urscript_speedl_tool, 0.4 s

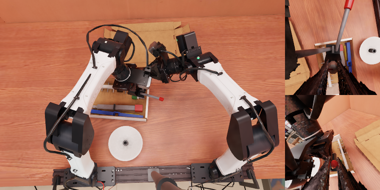R 4 679 324, -91 42 0, 20 43 88, 13. L -44 729 285, 33 94 -12, -24 -3 -97, 20. Camera 885, -1 95 33, 100 1 0

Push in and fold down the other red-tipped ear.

speedl(in_tool([-0.014, 0.000, -0.055, 0.01, 0.01, -0.01]), a=5) # right
rq_move(228) # right
speedl(in_tool([0.001, 0.000, -0.001, 0.00, 0.00, 0.00]), a=5) # left
rq_move(255) # left
